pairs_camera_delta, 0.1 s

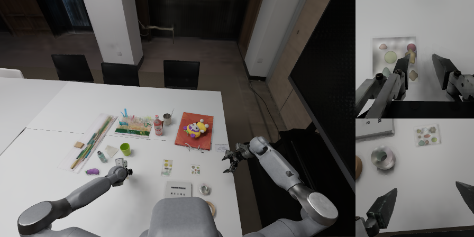R 300 317 1116, -49 57 65, 9 -72 69, 88. L -351 379 1191, -9 25 96, 98 -14 13, 33. Camera 1161, 0 -69 -72

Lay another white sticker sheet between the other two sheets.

R: position x=+0 y=+1 z=+1 rotation rx=+0.0 ry=+0.0 rz=+0.1 grip=+1 | L: position x=-7 y=+5 z=+4 rotation rx=-0.2 ry=-0.4 rz=-0.3 grip=+1
